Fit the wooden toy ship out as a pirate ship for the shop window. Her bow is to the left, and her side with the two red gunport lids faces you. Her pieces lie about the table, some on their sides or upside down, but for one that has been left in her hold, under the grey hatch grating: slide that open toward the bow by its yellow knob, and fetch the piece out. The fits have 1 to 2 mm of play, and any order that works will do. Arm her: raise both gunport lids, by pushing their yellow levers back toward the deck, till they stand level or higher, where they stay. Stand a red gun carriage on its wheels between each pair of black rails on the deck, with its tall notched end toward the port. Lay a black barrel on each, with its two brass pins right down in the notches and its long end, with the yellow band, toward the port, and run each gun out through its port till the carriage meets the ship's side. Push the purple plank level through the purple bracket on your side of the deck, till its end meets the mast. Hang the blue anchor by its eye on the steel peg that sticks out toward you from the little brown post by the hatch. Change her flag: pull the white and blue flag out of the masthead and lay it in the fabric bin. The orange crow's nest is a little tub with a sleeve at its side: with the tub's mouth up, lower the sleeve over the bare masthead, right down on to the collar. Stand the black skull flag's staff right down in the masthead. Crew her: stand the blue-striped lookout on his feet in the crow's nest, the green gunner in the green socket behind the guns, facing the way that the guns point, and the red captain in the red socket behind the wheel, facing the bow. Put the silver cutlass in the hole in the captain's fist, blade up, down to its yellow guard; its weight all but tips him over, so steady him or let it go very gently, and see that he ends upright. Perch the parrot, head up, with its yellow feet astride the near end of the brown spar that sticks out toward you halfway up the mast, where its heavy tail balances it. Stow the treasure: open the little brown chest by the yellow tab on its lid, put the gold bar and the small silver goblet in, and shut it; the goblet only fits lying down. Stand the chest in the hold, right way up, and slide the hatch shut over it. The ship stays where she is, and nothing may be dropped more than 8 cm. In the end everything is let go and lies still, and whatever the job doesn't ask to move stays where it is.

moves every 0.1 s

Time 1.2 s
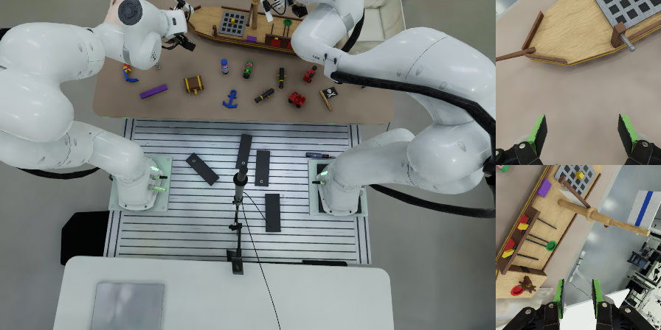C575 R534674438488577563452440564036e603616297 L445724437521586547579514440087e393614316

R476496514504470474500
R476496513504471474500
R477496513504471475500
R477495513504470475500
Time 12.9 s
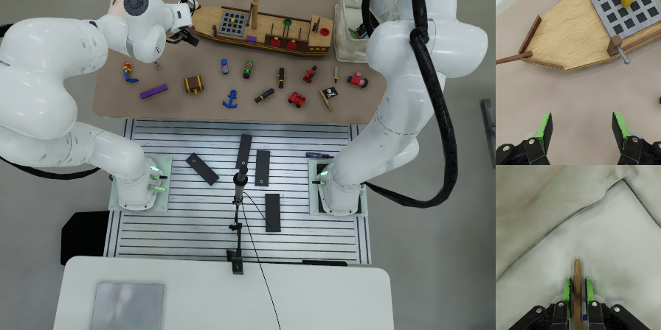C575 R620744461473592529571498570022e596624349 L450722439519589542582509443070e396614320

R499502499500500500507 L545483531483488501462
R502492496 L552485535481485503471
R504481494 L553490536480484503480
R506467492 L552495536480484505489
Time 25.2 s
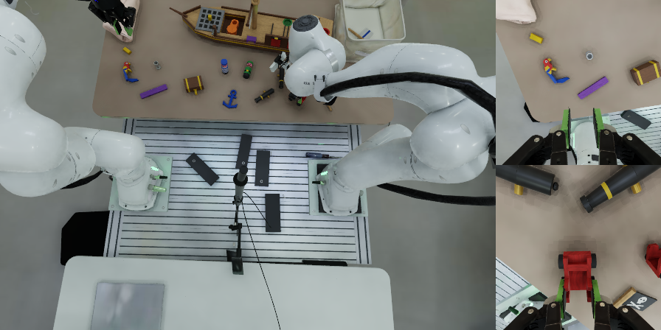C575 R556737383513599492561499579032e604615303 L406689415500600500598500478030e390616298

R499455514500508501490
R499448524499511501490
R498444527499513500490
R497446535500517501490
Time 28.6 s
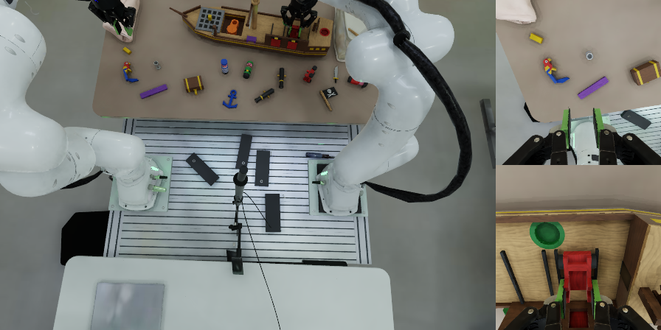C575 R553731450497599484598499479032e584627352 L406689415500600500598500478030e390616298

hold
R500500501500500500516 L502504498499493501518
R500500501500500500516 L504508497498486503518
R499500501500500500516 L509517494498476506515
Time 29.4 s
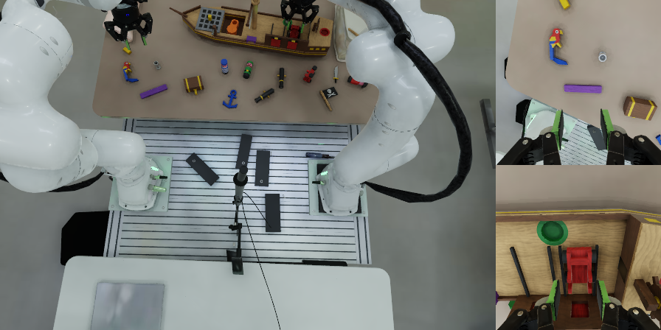C575 R552727451497599485598500479049e585627352 L411700411487599493592514538049e396616300

R504471499 L512523493503465510500
R509477494 L511523492504466511500
R512479489 L512523493505466512500
R521480479502497499500 L512524493506466513500
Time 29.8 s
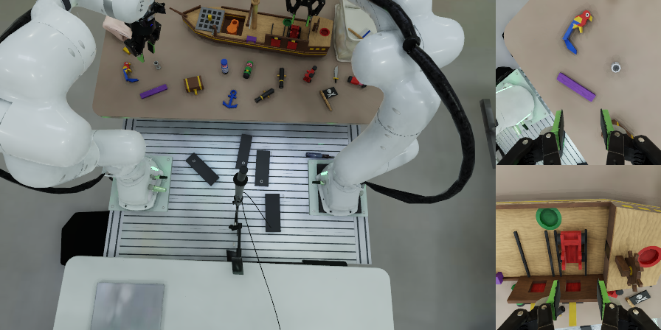C575 R556715448497599485598499480049e588624345 L417710407474596488551524583049e402615304

R528480471504493500500 L512523493507466513500
R537477462505491500500 L512523493508467513500
R543474457506490501500 L512523493509468513500
R544473456506490500500 L511523493510469513500
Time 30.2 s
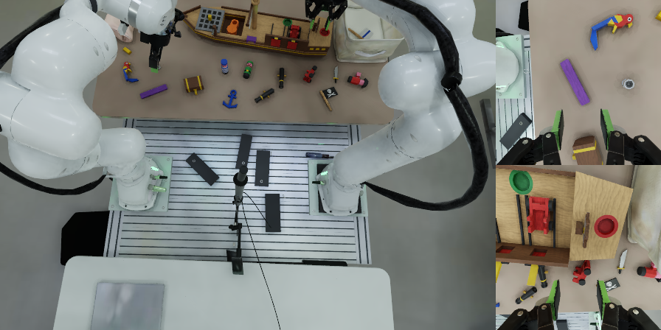C575 R569706435498600490600501491049e595617328 L421719404464592484507519598049e406615309

R543474456506490500500 L511522493511470514500
R542475458505489499500 L509518495509475512500
R542474458505489499500 L508516496508480510500
R535478464504492500500 L502517498505487506500
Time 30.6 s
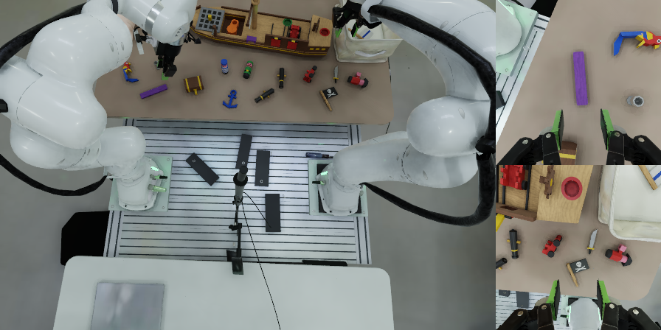C575 R588692416499600499600501508049e605615301 L425727401455587481465503594049e408615316

R528483470503494500500 L498522497503493504500
R520490481501497499500 L496523497502497501500
R514492487 L494521498
R506497493 L496510500
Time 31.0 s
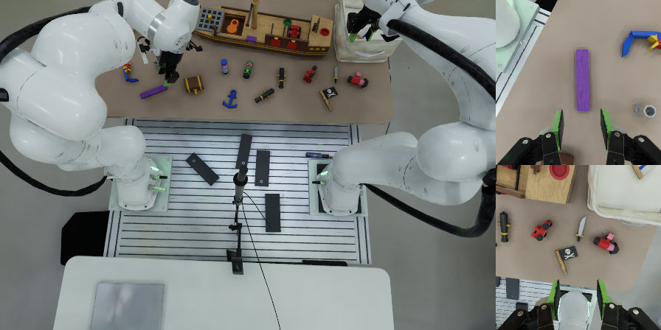C575 R595688408500600501599500512049e609617291 L423735400454587480461500592049e408615319

R503500497 L499503501
hold
hold
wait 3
L496509498
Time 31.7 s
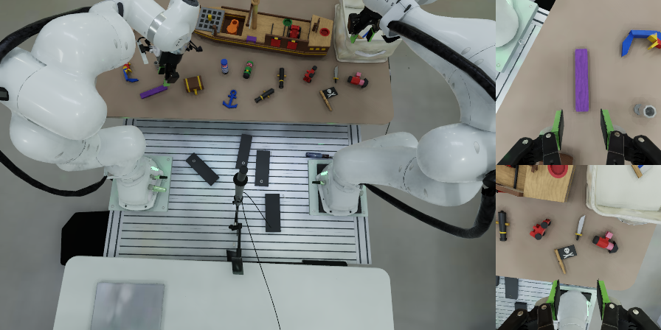C575 R596688408500600501599500512049e609617290 L423736400454587481461500592049e408615320

L493517497500500499500
L492522498
L493520499
L495516499
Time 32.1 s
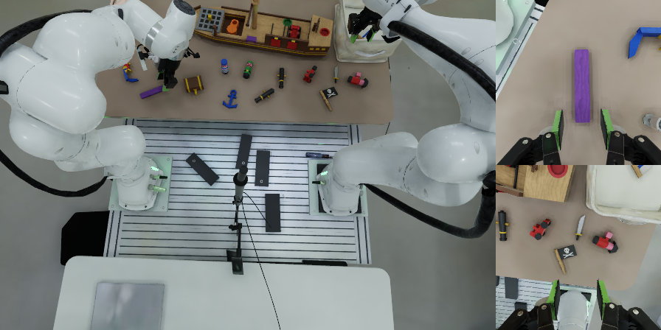C575 R596688408500600501599500512049e609618290 L420744399455587480461500592049e407615323

L496515498
L496510500
L497507500
L499503501
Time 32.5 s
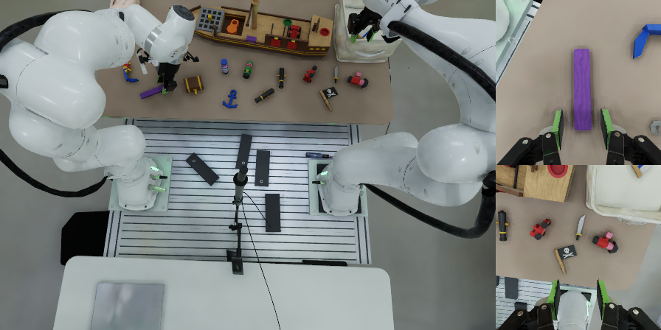C575 R596688408500600501599500512049e609618290 L419747399455587481461500592049e407615325

hold
hold
hold
L500500500500500500460
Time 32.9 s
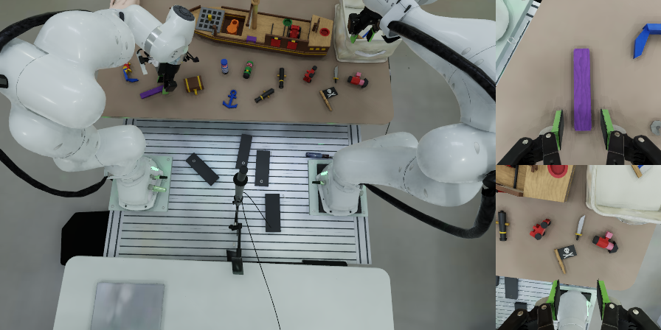C575 R596688408500600501599500512049e609618290 L419747399455587481461500592047e407615325

L500501500500500500460
L500501500500500500460
L500500500500500500464
L500500500500500500474
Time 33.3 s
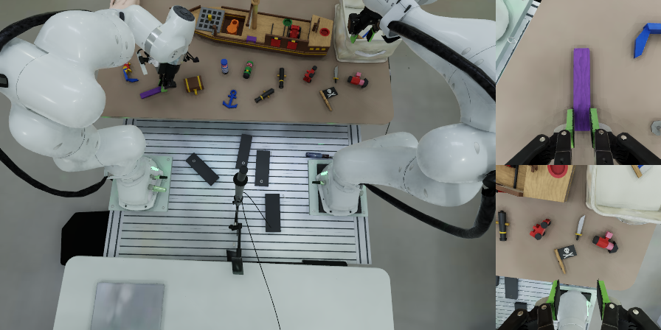C575 R596688408500600501599500512049e609618290 L419748399455587481461500592021e407615325

L500500500500500500479
L500488500500501500479
L501475500500501500479
L511464501499507496490
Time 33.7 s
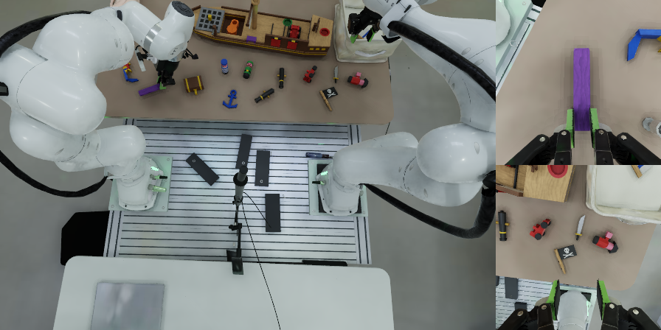C575 R596688408500600501599500512049e609618290 L420742400455587482464500593021e407615320

L521464501498514493490
L534459503498523490490
L542452505497530488490
L547455505498532488490
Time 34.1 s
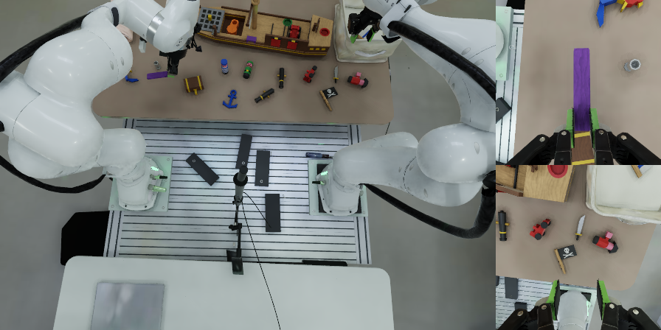C575 R596688408500600501599500512049e609618290 L432726402462592493495505600021e408616307

L545467505498532489490
L545485507500533490490
L546492507501534491490
L545498506503534494490
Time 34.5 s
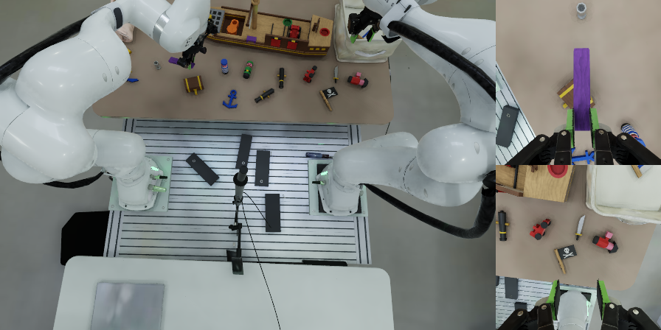C575 R596688408500600501599500512049e609618290 L454716405477597511550502587021e404616303

L545500507504534495490
L545502508505534497490
L545502508505533498490
L546506508507533499490
